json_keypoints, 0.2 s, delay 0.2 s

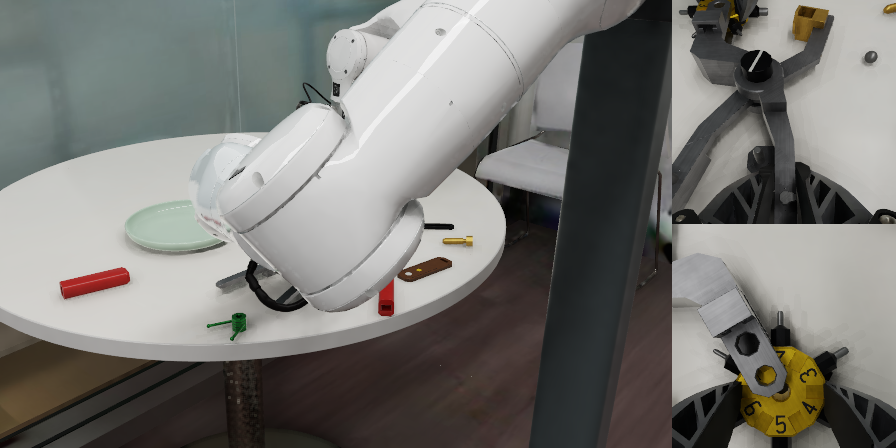R 449 -104 20, 9 23 -97, 94 -35 0, 52. L 355 64 15, 12 -69 -71, -98 -18 0, 12. Camera -180 770 465, 53 -75 -39, -82 -58 0
{"right": {"points": [438.7, -131.9, 135.8, 415.4, -91.3, 19.6, 483.0, -116.5, 19.6]}, "left": {"points": [339.8, 146.5, 100.2, 338.8, 61.1, 14.5, 370.4, 66.7, 14.5]}}

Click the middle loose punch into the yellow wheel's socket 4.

{"right": {"points": [435.8, -121.9, 134.8, 431.1, -88.2, 18.7, 460.5, -99.2, 18.5]}, "left": {"points": [340.0, 146.7, 100.1, 344.8, 62.2, 14.5, 364.5, 65.7, 14.5]}}
